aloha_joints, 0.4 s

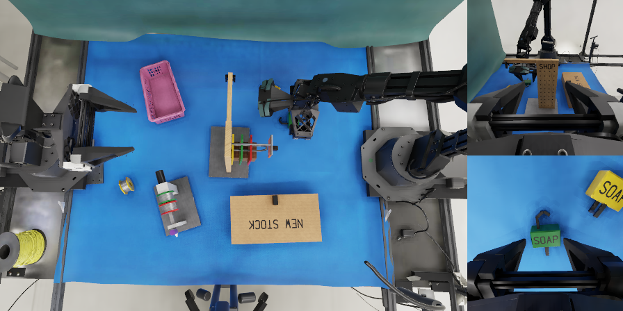R joints -23 5 40 2 43 -21, 118 -191 24, 0 0 -100, 100 -5 0, 60. L joints 1 -55 69 -1 -15 0, 4 179 291, 2 -100 -6, -100 -2 1, 65. Camera -132 -15 771, 19 0 -98, 2 -100 1
[0.021, -0.967, 1.197, -0.024, -0.253, 0.007, 1.00, -0.397, 0.094, 0.692, 0.031, 0.748, -0.371, 0.92]

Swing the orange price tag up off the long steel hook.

[0.021, -0.967, 1.197, -0.024, -0.253, 0.007, 1.00, -0.336, -0.114, 0.800, 0.101, 0.596, -0.363, 0.93]
